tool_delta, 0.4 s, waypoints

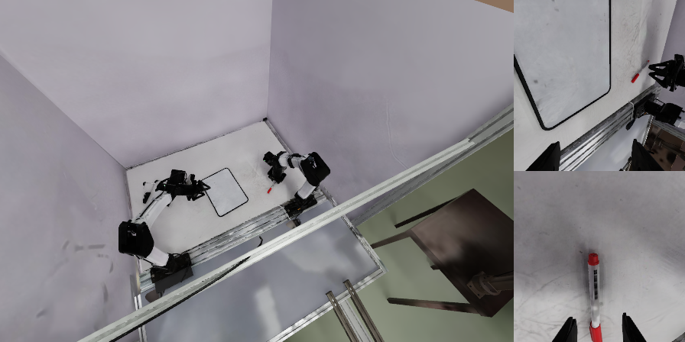R 123 1090 591, 0 100 -3, 81 -2 -58, 38. L -289 965 460, 63 72 30, 64 -70 33, 59. Camera 1136, 0 85 52, 100 0 0

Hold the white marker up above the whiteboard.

R500502542499502498497 L500500500500500500501
